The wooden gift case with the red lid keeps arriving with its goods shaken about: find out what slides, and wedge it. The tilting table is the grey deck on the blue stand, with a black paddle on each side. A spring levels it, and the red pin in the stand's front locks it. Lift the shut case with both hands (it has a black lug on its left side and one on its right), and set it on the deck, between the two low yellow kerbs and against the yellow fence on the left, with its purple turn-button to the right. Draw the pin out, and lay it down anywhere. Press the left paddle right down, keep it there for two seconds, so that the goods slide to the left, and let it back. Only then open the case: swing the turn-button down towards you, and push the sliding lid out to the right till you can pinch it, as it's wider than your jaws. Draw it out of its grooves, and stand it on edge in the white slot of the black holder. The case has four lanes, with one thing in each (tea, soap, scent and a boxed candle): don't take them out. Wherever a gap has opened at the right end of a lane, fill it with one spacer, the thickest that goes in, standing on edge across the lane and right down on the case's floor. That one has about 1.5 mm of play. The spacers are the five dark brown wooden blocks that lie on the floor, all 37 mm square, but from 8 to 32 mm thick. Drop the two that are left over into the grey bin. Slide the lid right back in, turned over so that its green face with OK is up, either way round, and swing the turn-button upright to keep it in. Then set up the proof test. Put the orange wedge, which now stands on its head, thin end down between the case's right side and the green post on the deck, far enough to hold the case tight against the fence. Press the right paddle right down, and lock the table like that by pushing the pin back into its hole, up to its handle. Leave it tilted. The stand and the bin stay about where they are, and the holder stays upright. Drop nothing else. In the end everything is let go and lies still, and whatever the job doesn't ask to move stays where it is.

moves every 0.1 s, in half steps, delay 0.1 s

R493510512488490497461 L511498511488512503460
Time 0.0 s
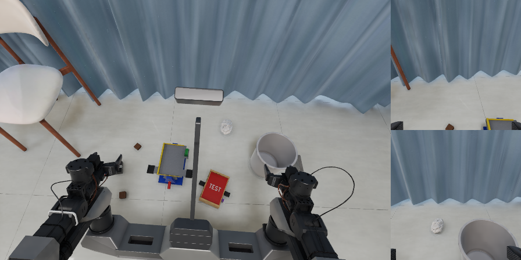C561 R584690318503554584600501496094 L417690327505551586600502493095

R485520525476482495461 L523500521476524505460
R482534531466478496475 L532506530470532506475
R482536535464476496494 L534516530470532508494
R478544535464474496500 L542526528468536508500
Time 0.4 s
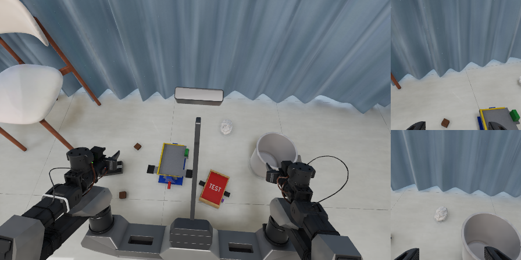C561 R582694322497565576600497507056 L421689332515561578597505478056

R474548538464474496500 L540534528471534510500
R476558535464474496500 L546542527473536510500
R466562536466468498500 L548548527473536510500
R482572531467478492500 L545556523475532511500
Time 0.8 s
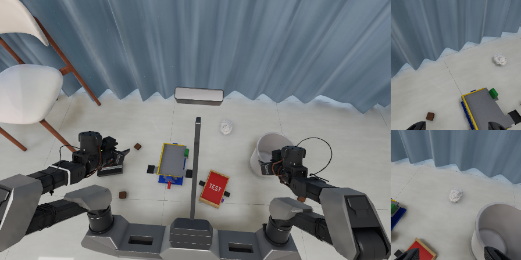C561 R577702329486579559596497526056 L429694338528573562589506454055

R476576527470476494500 L551558519477532511500
R479560515476480495500 L539546508482524507500
R481560511478482497500 L538546504484524507500
R479566515482480495500 L542550504486526509500
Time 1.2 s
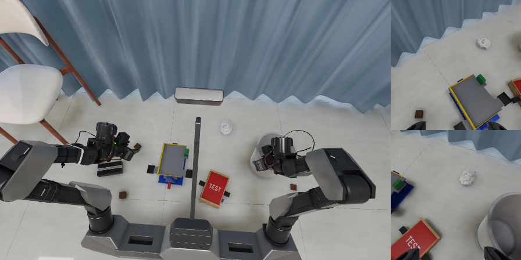C561 R574714333483589543592498540056 L437702342533581548579505438055

R477568515482480495500 L542550504486526507500
R476574505480478497500 L542552500486526507500
R476576503482478497500 L544554499486526509500
R476582501482480495500 L548558497486526509500
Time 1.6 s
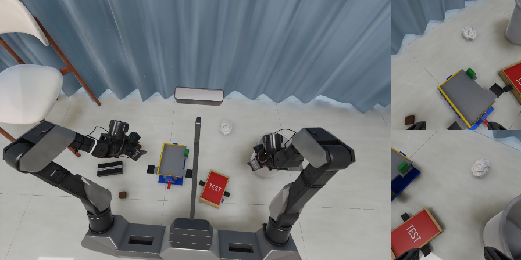C561 R570726336481593533585499552056 L445710344536586537567504426055

R482556499488486497500 L530540496490516507500
R484556493490486499500 L530542494490518507500
R482564495492482498500 L540548496492524508500
R477580487486480497500 L548560495490526509500
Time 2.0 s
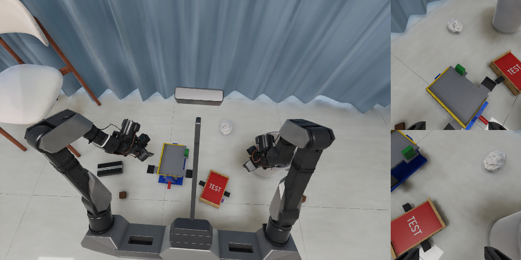C561 R568737337481595526580500561056 L452718345537589529557503418055

R483556485488486499500 L530544492490518507500
R483556485492486498500 L531546490492518506500
R481564489494484496500 L542552494494524506500
R479580479490482497500 L550564491490528509500
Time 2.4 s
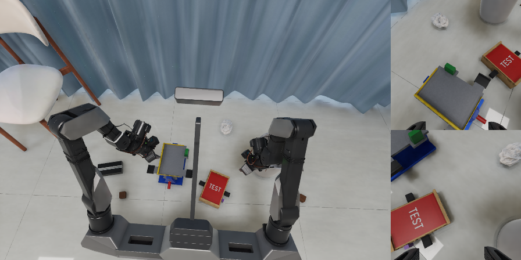C561 R565748336480596519573502568056 L460726345537591521545503411055

R485556481492486498500 L531546490492518508500
R485554481494488498500 L531548490494516508500
R483560483496484498500 L539554490494522506500
R480574473494480496500 L549566489492526506500
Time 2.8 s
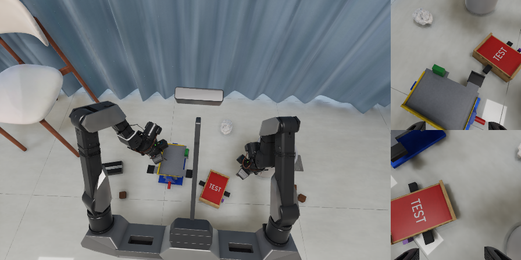C561 R562758333480597514566503575056 L467734345535593514533502406055

R485556477494488498500 L533550488492518506500
R485556475496488498500 L533550486494518506500
R483562477498484498500 L539556488496522506500
R482574469496482498500 L547568487494524508500
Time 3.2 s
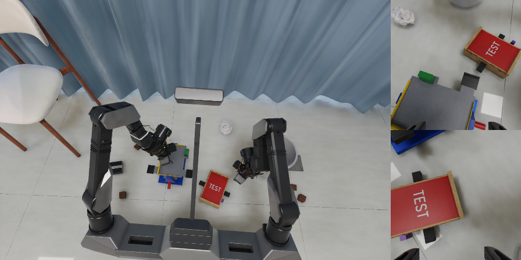C561 R560769330480597512559502581056 L475743345533594508520501402055

R487556475496488498500 L531552488494516506500
R486556473498488498500 L531552486494516506500
R483562477500484500500 L537556488496522506500
R482574467498484498500 L547566487496524506500
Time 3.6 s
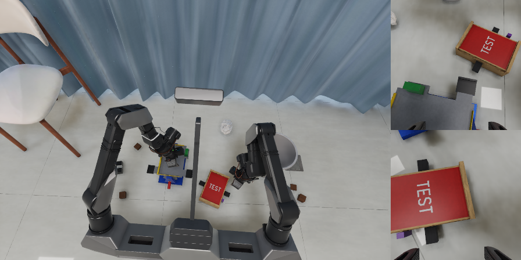C561 R558780327481598510551502586056 L483753345531595503508501400055

R486554473498488498500 L529552484496516504500
R486554471498488498500 L529552482496518504500
R485562475502486500500 L535558484496522506500
R482572471502484500500 L545568485496522506500
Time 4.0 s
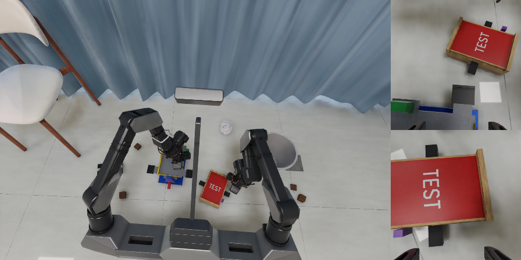C561 R556790323481598509544500590056 L490762344529596499495500400055

R486554471498490498500 L529552482496516504500
R491526482 L529552480498516504500
R494508494 L535558482498522504500
R494502500 L541566482498524504500
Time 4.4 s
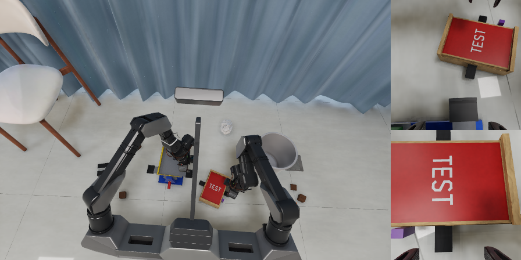C561 R554798319481598507539501592056 L497772344527596496484500401055

R494502502 L525554479498516504500
R494502502 L519546479498514504500
R496502502 L519540481498514502500
L521536485500512502500
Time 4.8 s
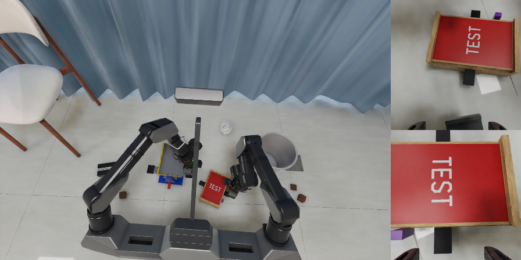C561 R554798319481598508539500592056 L503781342525597494473501404055

L513534481498512502500
L509528481498510502500
L507522484498508502500
L507520486498508502500
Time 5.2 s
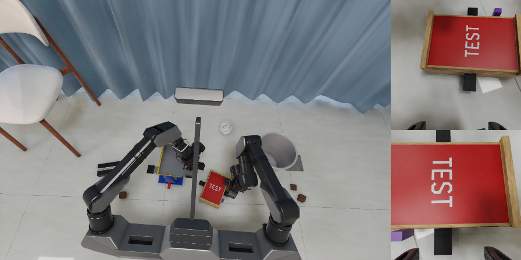C561 R554799319481598508539500592056 L506785341524597493467501405055

L507518488500508502500
L505518488500506502500
L505518486498506502500
L503514488498506502500
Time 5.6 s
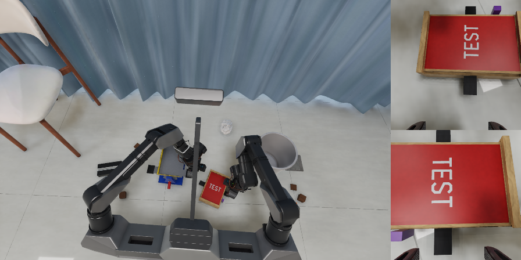C561 R554799319481598508539500592056 L508788340524597493465502407055

L499508488
L497504490
L497504490
L495504490
L497504490
L498504492
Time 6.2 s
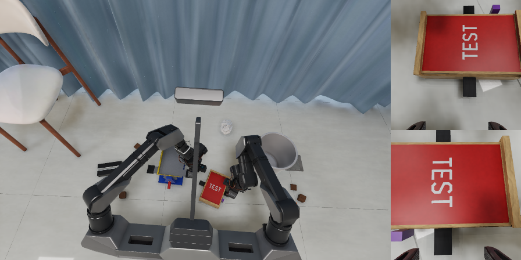C561 R554799319481598508539500592056 L509789340523597492463502407055

L498502494
hold
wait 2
R500524492500498502500 L508528492
R501548486502498504500 L515556483500502504500
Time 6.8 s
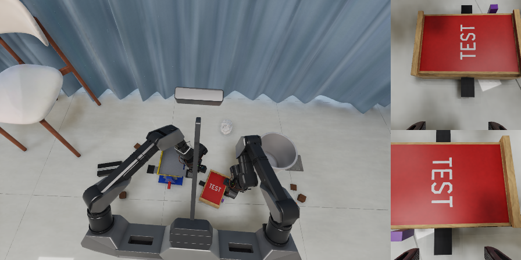C561 R554799319481598508539500592056 L509790339523597492463501407055

R503540484 L511550481
R507544478498502502500 L511554475
R503550482500500504500 L515558479500502502500
R505540486 L513548485
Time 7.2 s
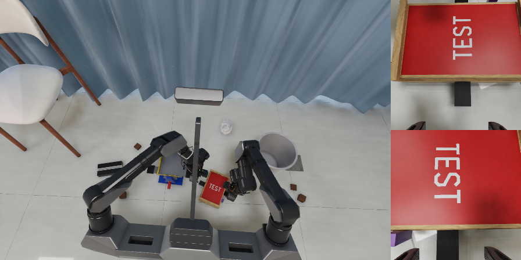C561 R553807317479597509538500593056 L511799336521597492462500408055

R503532488 L509546481
R498528498 L511544483498500502500
R496526502 L511540489
R496522500 L507536488500500502500
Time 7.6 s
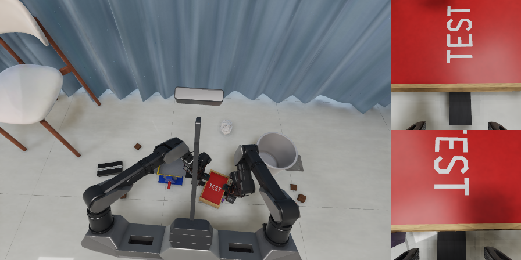C561 R553814316478597509538500593056 L513808333520598491461500408055

R498514500 L504522492
R500506500 L504518496
L506516498
L506516502
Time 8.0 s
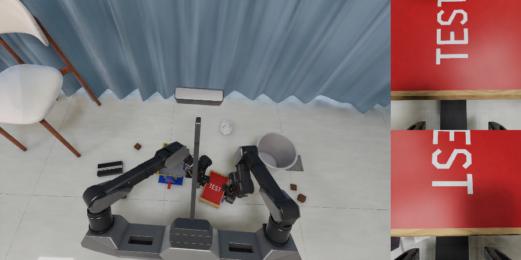C561 R553816316478597509538500593056 L514812332519598491461499408055

L502518498
L502518500
L502518500
L502514502
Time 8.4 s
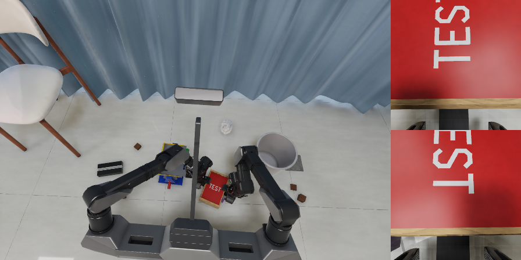C561 R553816316478597509538500593056 L515815331519598491460499408055

L498508500
L498504502
L500502504
L500500504
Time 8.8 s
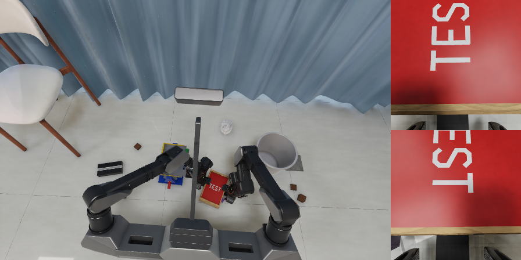C561 R553816316478597509538500593056 L516816331519598491460499408055

hold
R500500500500500502460 L500500502500500500460
R500500500500500502460 L500500502500500500460
R502500500500500500460 L500500502500500500460
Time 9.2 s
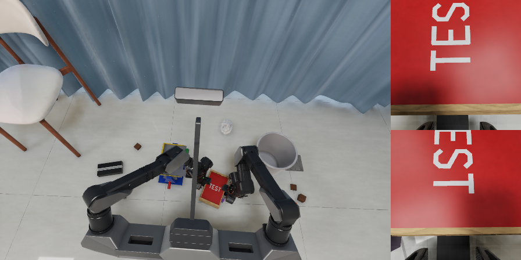C561 R553816316477597509538500593033 L516816331519598491460500408032

R500500500500500500477 L498500498500500500477
R500500500500500500477 L498500498500500500477
R500500500500500500477 L498500498500500502477
R500460500 L500460500
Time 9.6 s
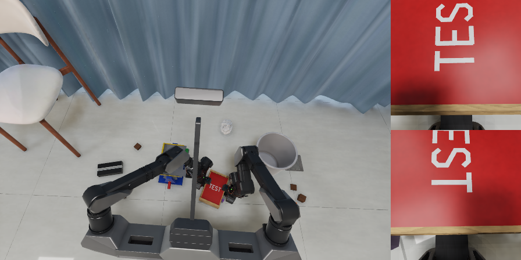C561 R553816316477597509538500593024 L516816331519598492461500408024

R500420500 L500420500
R498392504 L496392506
R499388514 L499384516
R499388516 L499384516
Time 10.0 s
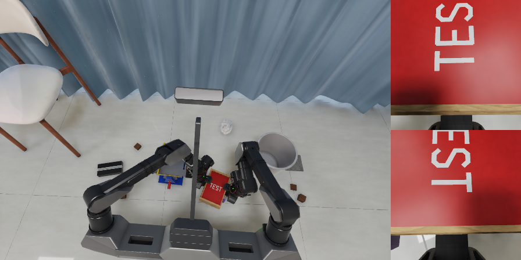C561 R553803314477597508538502592024 L516803330519598490461499408024

R499388512 L497386512
R489398519 L487398517
R481410525504498500490 L477410523502498500490
R460440540504494500490 L456440533502494500490
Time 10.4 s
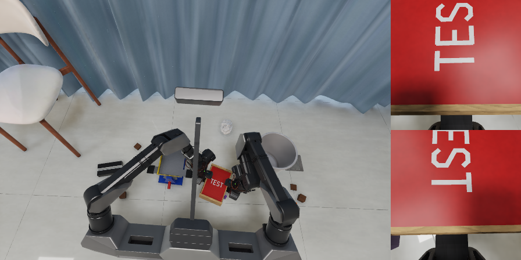C561 R552784316477597508538502593024 L515784331519598491461499408024

R445464549504492500490 L440464537502492502490
R448480545504494502490 L446478535502494502490
R447486549506494502490 L446484537502494500490
R443492549504492500490 L440492535502492500490
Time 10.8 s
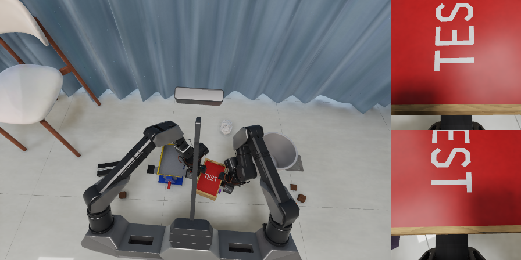C561 R543779322477597507534502594024 L505779336519598491465499406024

R439494552502492502490 L434494540502492500490
R437492554504492502490 L434490540502492500490
R437492552504492502490 L434490538502492500490
R437492550504492502490 L434492536502492500490
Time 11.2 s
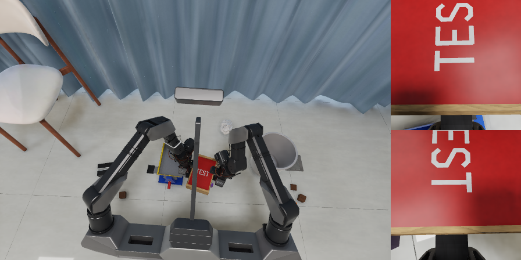C561 R532779330477597505529502596024 L493779342519598493470499405024

R437494550502492502490 L434492538502492500490
R435494552502492502490 L432494538502492502490
R439494550502492500490 L434494540502492502490
R439494548502492500490 L434494538502492500490
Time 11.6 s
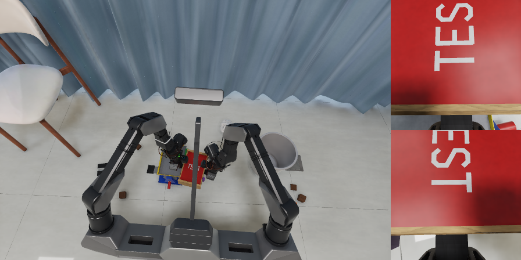C561 R520779339476597504523502597024 L481779348520598494475499403024

R437496548502492502490 L432494536502492502490
R437496546502492502490 L432494536502494502490
R437496548504492502490 L434494538502492502490
R437496548502492500490 L432494536502492502490
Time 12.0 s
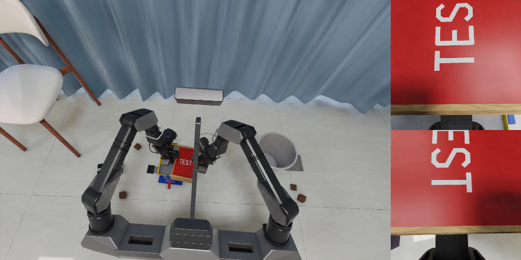C561 R509779347476597503518502598024 L469779355520598495481499402024

R440496543502492500490 L436494534502492502490
R460496530 L455494525
R467496524502496500490 L465494520
R469496522 L467496516500496500490
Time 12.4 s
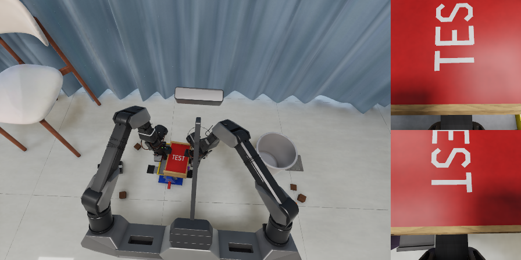C561 R500779354475597502514502599024 L460779359520598496485499401024

R469496526502496500490 L467494520
R475494523 L473494518502498502490
R481494521 L477494515
R485494517504498500490 L483494513
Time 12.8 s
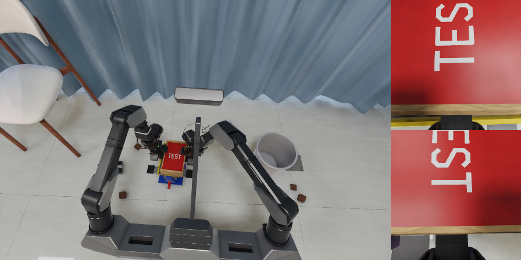C561 R494780357475597501512502599024 L454779361520598496487498401024

R487492517 L485494513502498500490
R487492517 L485492511
R487492519502498500490 L483492511
R487492519 L483492513
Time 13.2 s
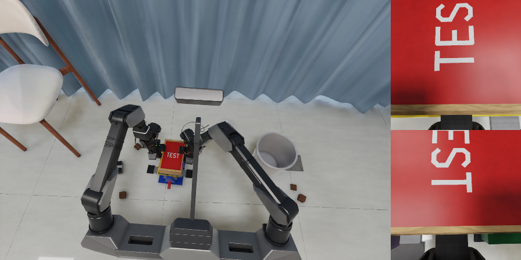C561 R492780358475597501511502599024 L452779363520598496488498401024

R493492514 L491494511
R497492510 L494494508
R498492508 L498494506
R498492508 L498494504
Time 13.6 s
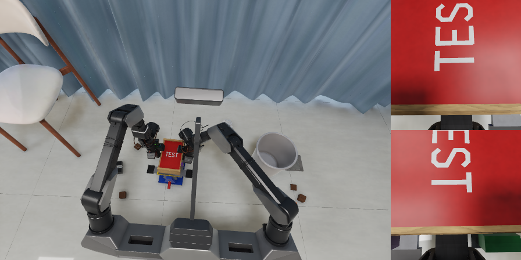C561 R490780359475597500510502599024 L450779363519598496488499401024

R500492508 L498494504
R500492508 L498494504
R500492506 L498494506
R500494506 L498494504
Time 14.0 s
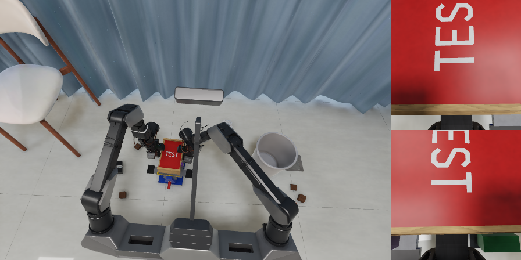C561 R490780360475597501510502599024 L450779364520598497488499401024

R500496502
hold
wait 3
R500518500502498500490 L500520500
R500534502 L500536500502500500490
